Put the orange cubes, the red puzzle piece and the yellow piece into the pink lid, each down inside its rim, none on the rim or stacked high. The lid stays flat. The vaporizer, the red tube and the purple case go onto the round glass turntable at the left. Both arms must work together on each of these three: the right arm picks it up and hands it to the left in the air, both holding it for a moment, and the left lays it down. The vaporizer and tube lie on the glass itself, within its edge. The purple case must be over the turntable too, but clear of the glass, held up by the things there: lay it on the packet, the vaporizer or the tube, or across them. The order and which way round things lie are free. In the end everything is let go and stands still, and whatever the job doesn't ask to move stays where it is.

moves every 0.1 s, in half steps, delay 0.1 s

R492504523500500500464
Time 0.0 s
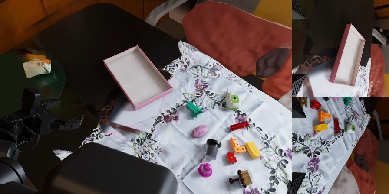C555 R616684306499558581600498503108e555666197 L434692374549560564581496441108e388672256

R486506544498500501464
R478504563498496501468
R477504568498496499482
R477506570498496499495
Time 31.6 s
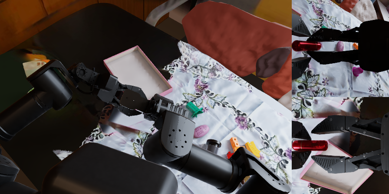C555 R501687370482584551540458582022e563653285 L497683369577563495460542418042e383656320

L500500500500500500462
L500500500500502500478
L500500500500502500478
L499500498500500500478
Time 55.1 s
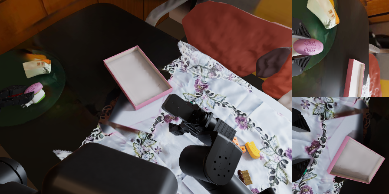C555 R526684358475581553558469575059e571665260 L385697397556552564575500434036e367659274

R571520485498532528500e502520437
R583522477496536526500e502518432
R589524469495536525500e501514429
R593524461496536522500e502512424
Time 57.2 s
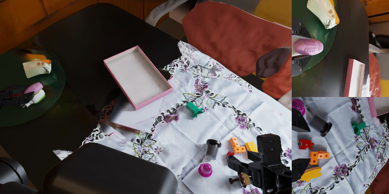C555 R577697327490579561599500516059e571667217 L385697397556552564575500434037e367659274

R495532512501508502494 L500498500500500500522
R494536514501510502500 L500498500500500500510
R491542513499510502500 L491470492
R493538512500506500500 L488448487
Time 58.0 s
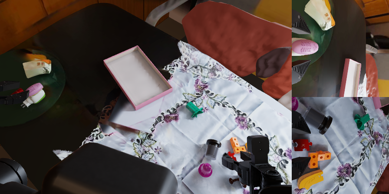C555 R576708332495578562600500508052e564671217 L382688395556552564575500434058e365656272

R499514502 L494472494
R501510502e510494497 L496476495
R501510502e511494496 L496480495
R506508500 L499484496
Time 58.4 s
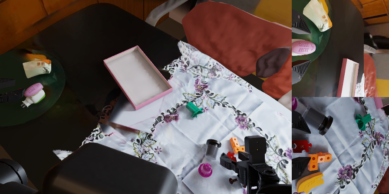C555 R575710332494578562600500508052e564671217 L381683394556552564575500434058e364655271

R504506501 L499488496
R502506499 L499486496
R500506500 L499486496
R500506500 L499488498
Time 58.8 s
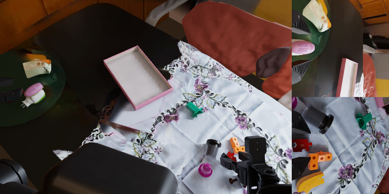C555 R575711333495578562600500508052e565670217 L380680393556552564575500434058e364654270

R502504501 L501492498
R502504501 L502496499
hold
hold
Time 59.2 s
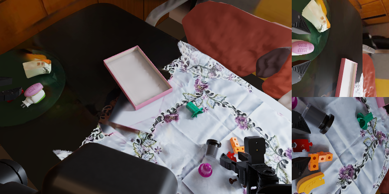C555 R575712333495578562600500508052e565670217 L380679393556552564575500434058e363654270

hold
R502500499500502500460
R502500499500502500460
R500498500500500500460
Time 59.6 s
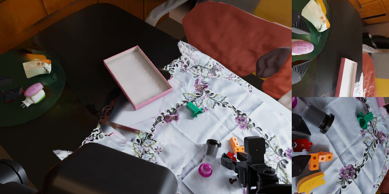C555 R575712333495578562600500508036e565670217 L380679393556552564575500434058e363654270

R502498501500500500474
R502498501500500500474
R500500500500500500474
hold
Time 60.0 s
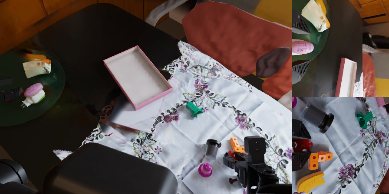C555 R576712333495578562600500508028e565670217 L380679393556552564575500434058e363654270

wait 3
R499476496
R500450492
R495428504
R486424510504498501490
R470434526506492500490
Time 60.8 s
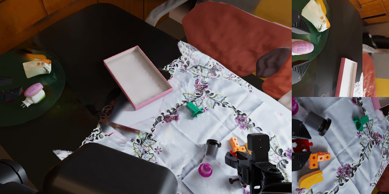C555 R574703331494579561600501509028e567670220 L380679393556552564575500434058e363654270

R470442532506490498490e567464534
R461458543506488500490e546476542
R456474547506486500490
R445488546505486503490
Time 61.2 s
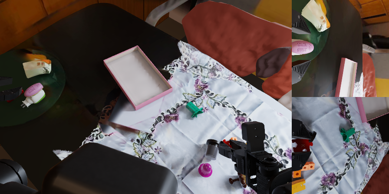C555 R566694338489576564599501516028e577665227 L380679393556552564575500434058e363654270

R444490549505486503490
R442494549505486503490e526482536
R442496549505486503490e531476534
R447502546504486501490
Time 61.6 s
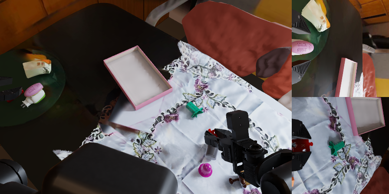C555 R554692348481573565597503525028e579664234 L380679393556552564575500434058e363654270

R443500547504486501490
R441500547504484501490
R440496550505484503490e514482544
R441498547505486503490e512482545
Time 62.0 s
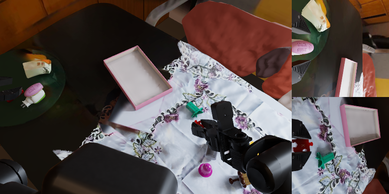C555 R543692357473571565594503535028e581662242 L380679393556552564575500434058e363654270

R447500546504486501490
R443498547504486501490
R442496549507486502490
R439496548507486502490
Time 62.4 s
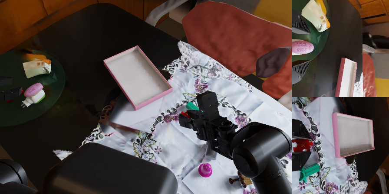C555 R532692366466568565590503544028e582659251 L380679393556552564575500434058e363654270

R443500545504486501490
R441498547505486503490
R442496549505486503490
R441498547505486503490
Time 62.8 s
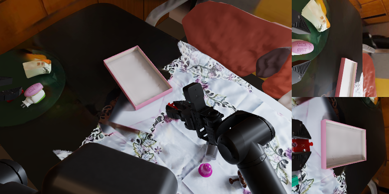C555 R521692376459565564585503552028e579659260 L380679393556552564575500434058e363654270

R441496547505486503490
R443500547504486501490
R441502547506486500490
R443506547506486500490
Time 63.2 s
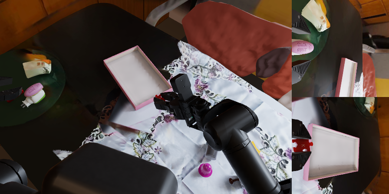C555 R509692385451562561579502561028e574657270 L380679393556552564575500434058e363654270

R443512545505486503490
R447520546505486503490
R450528542502488501490
R470522524502494499490
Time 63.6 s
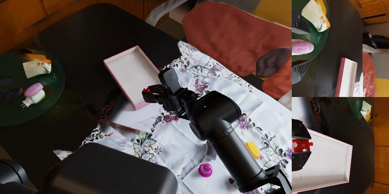C555 R498694394444559559573501568028e568656277 L380679393556552564575500434058e363654270

R478524517
R482530518500498500490
R477534515
R485522513
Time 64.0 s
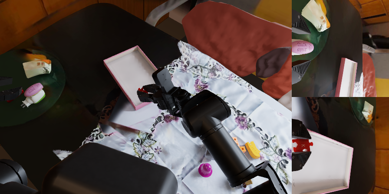C555 R494700398443558558572501570028e564656281 L380679393556552564575500434058e363654270

R490518507
R494518506
R493518504
R492516502
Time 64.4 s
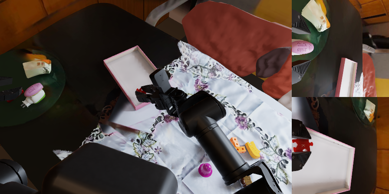C555 R492703400443558558572501570028e561656282 L380679393556552564575500434058e363654270

R494514502
R494512502e502492506
R494512502e504492507
R499512504
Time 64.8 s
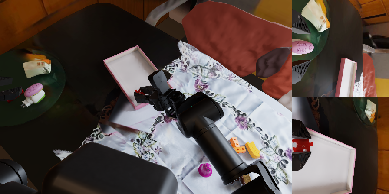C555 R491706400442558557571501570028e560656283 L380679393556552564575500434058e363654270

R501508504
hold
hold
hold
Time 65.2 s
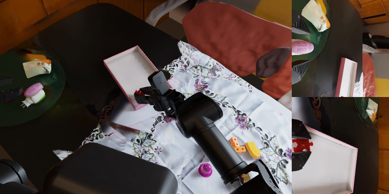C555 R491707401443559557571501570028e560655284 L380679393556552564575500434058e363654270

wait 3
R500500500502498499516
R500498500502498499516
R501500498500500500514
R502500499500500500506
R506476494
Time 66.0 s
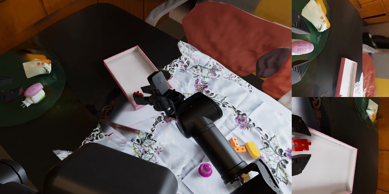C555 R491707401443558558571500570041e561655283 L380679393556552564575500434058e363654270

R513454488
R524438484
R530436480e546480488
R542448474500502500500e550484478
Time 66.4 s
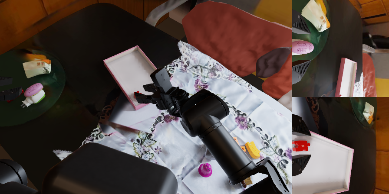C555 R494699398442558557571501571042e566654282 L380679393556552564575500434058e363654270

R552458472501504498500
R559472467
R560482463500504500500
R562492462
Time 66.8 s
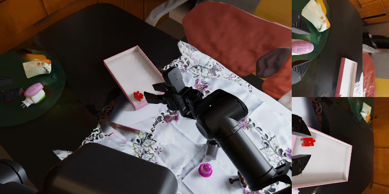C555 R504692392444559559572500569042e575651276 L380679393556552564575500434058e363654270

R562496462500504500500
R564502462
R562504462500504500500
R562504462
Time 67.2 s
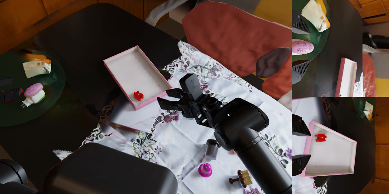C555 R516691384445559560574500567042e584650266 L380679393556552564575500434058e363654270

R562504462499504498500
R564506462e525496446
R562504462500504500500e523496445
R562506462
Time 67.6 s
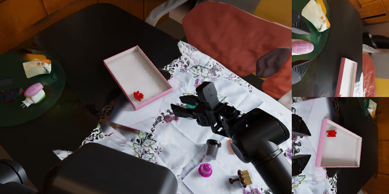C555 R529692377447559561576500566042e590648256 L380679393556552564575500434058e363654270

R561506460498504501500
R562506462
R562504462499504498500
R564506462
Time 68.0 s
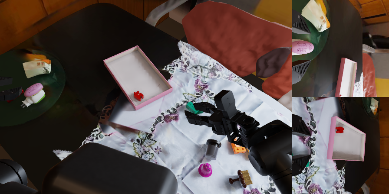C555 R541692370449560562577500564042e595645246 L380679393556552564575500434058e363654270

R561506460500504500500
R564506462
R563508460498504499500
R565508461
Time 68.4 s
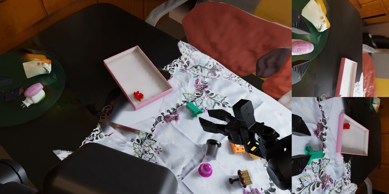C555 R553693363450559563579500562042e599639236 L380679393556552564575500434058e363654270

R561506460499504498500e509474455
R564508462e508474458
R563510460498504501500
R565510461
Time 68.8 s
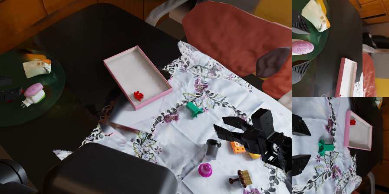C555 R566693356452560564580500560042e602633228 L380679393556552564575500434058e363654270

R565508461498504499500
R565508461
R563508460499504498500
R563510460
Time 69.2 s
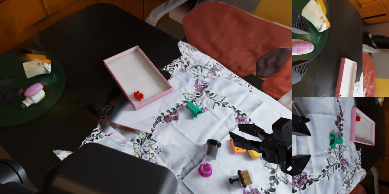C555 R578694348454560565581500558042e604624223 L380679393556552564575500434058e363654270

R563512460498504499500
R540510473
R533506477
R533504477498502501500
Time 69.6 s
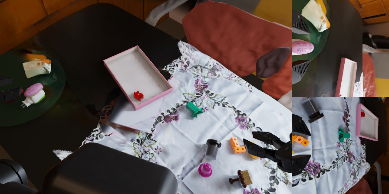C555 R588695342455560566583500556042e605617220 L380679393556552564575500434058e363654270

R540508475
R523508480
R518506484
R515504487
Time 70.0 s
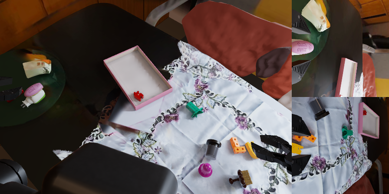C555 R594695339456561566583500555042e606614219 L380679393556552564575500434058e363654270

R517506486
R513504488
R512504490
R510504491
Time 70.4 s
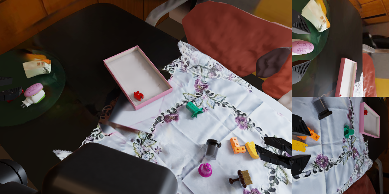C555 R597695337456561566583500555042e606613219 L380679393556552564575500434058e363654270

R510504491
R510504491
R508504491
R503504495
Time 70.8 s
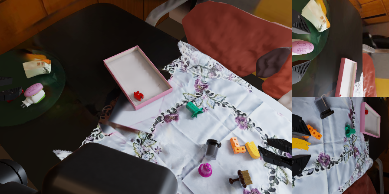C555 R599696336456561566583500555042e606612219 L380679393556552564575500434058e363654270

R499504496
hold
hold
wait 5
R495516506500500500514
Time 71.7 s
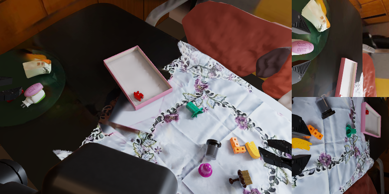C555 R600696335456561566583500555042e606613219 L380679393556552564575500434058e363654270

R491534511500498500514
R490540516502498499511
R493532519
R495526516500498500500
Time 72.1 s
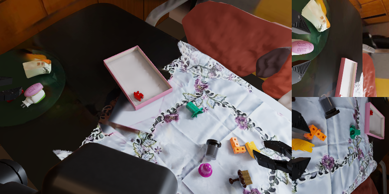C555 R598703337456561565582500557055e604620220 L380679393556552564575500434058e363654270

R497516511
R501510510
R500514508
R498516507
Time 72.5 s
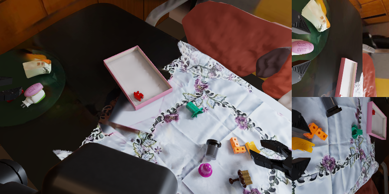C555 R597707339455562564582500557055e603626221 L380679393556552564575500434058e363654270

R498512507
R500510506
R499510504
R501510504
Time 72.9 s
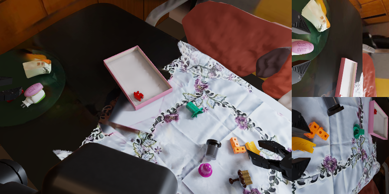C555 R596710339455562564582500557055e602629222 L380679393556552564575500434058e363654270

R501510504
R501504504
hold
hold
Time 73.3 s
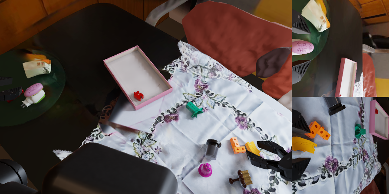C555 R596711340455562564582500557055e602631222 L380679393556552564575500434058e363654270

hold
R501498502502502499460
R501500502502502499460
R500500500500500500460
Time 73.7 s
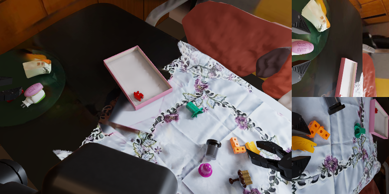C555 R596711340455561565582500557038e602631222 L380679393556552564575500434058e363654270

R502500501500500500471
R502498501500500500473
R500500500500500500473
R500500500500500500473
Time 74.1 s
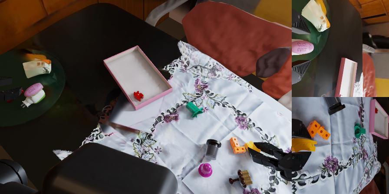C555 R596711340455561565582500557028e602630222 L380679393556552564575500434058e363654270

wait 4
R501474498
R505448494
R500432500
R490434503
R469446516
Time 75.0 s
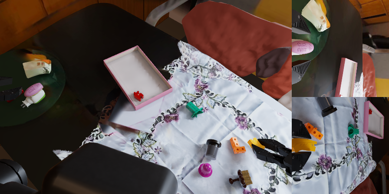C555 R596701340455561565582500557028e604623221 L380679393556552564575500434058e363654270

R456458528
R443468540
R441474547
R439484548
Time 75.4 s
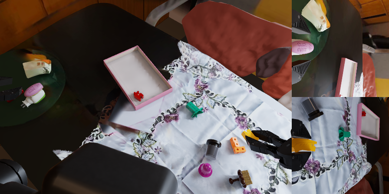C555 R588694345456562564582500557028e605621222 L380679393556552564575500434058e363654270

R440488550502500501490
R438490550
R436494549
R437494548
